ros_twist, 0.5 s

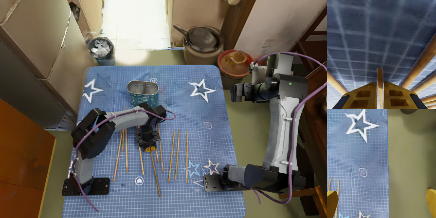R 274 -355 302, 46 0 -89, -1 -100 0, 93. L 160 29 13, -40 -8 -91, 20 -98 -1, 3. Camera -110 -19 920, 47 -2 -88, -3 -100 1

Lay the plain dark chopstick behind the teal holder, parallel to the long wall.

right_twist: {linear: {x: 0.000, y: 0.000, z: 0.000}, angular: {x: 0.00, y: 0.00, z: 0.00}}
right_gripper: {position: 0.093}
left_twist: {linear: {x: 0.018, y: -0.014, z: 0.067}, angular: {x: -0.07, y: -0.06, z: 0.00}}
left_gripper: {position: 0.000}
